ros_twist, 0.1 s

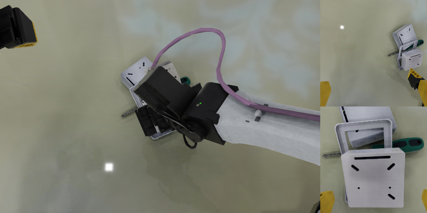R 278 -25 94, 52 14 -84, 38 -92 7, 93. L 304 258 285, 31 -28 -91, 17 -92 34, 94. Camera -22 4 730, 43 -1 -90, -3 -100 0

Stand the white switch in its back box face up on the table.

right_twist: {linear: {x: -0.023, y: 0.003, z: -0.017}, angular: {x: -0.08, y: 0.02, z: 0.02}}
right_gripper: {position: 0.094}
left_twist: {linear: {x: 0.000, y: 0.000, z: 0.000}, angular: {x: 0.00, y: 0.00, z: 0.00}}
left_gripper: {position: 0.094}
